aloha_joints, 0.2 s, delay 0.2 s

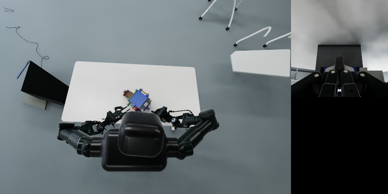R joints 56 -41 -26 108 -113 -8 -23, 278 -113 68, 42 57 -71, -80 60 0, 3. L joints -24 36 2 -94 138 27 21, 297 100 92, 65 -65 -40, -72 -69 -5, 28. Camera 10 -45 1283, 31 0 -95, 2 -100 1
[-0.420, 0.627, 0.034, -1.638, 2.410, 0.472, 0.364, 0.32, 0.983, -0.716, -0.451, 1.884, -1.972, -0.134, -0.398, 0.03]

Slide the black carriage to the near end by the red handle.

[-0.504, 0.642, 0.060, -1.453, 2.292, 0.695, -0.056, 0.32, 0.983, -0.716, -0.451, 1.884, -1.972, -0.134, -0.398, 0.03]
